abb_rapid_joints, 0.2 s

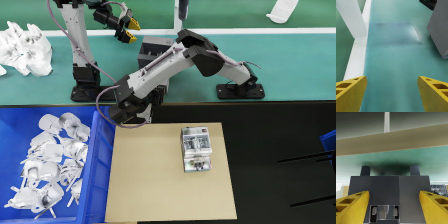R joints 109 139 110 -89 41 -51, -15 74 54, 73 -13 -67, 17 99 0, 70. L joints -2 120 70 -55 64 107, 312 150 61, -15 -89 -43, -99 16 0, 69. Camera -447 11 691, 46 -1 -89, -2 -100 0
T_ROB_R: MoveAbsJ [108.8,139.0,109.9,-89.4,41.2,-50.5], vmax, fine, tool0;
T_ROB_R: g_MoveTo 69.6;
T_ROB_L: MoveAbsJ [-2.3,119.8,70.1,-55.4,63.7,106.6], vmax, fine, tool0;
T_ROB_L: g_MoveTo 69.0;

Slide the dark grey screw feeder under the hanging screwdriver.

T_ROB_R: MoveAbsJ [105.4,137.4,106.3,-87.7,45.0,-51.8], vmax, fine, tool0;
T_ROB_R: g_MoveTo 70.4;
T_ROB_L: g_MoveTo 69.5;
